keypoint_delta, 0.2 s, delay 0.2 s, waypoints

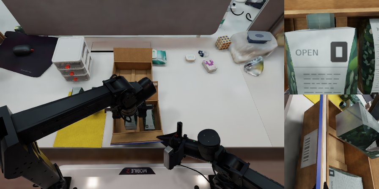R 71 599 155, -85 38 36, -4 -73 68, 4. L -44 586 254, -1 97 23, 100 0 6, 49. Camera 704, 0 86 50, 100 -1 0

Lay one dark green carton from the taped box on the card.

R500500499500497505500503499 L496486497457500501538500505
